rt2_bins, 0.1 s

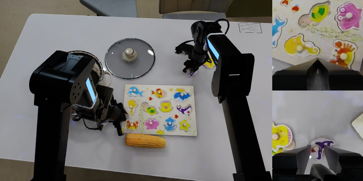R 528 -217 16, 0 1 -100, -68 73 1, 29. L 315 83 20, 22 -46 -86, -96 -25 -11, 0. Camera -1 0 850, 46 5 -89, -1 -100 -6

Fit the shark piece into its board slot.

0 128 128 128 128 128 128 166 128 128 128 128 128 128 255
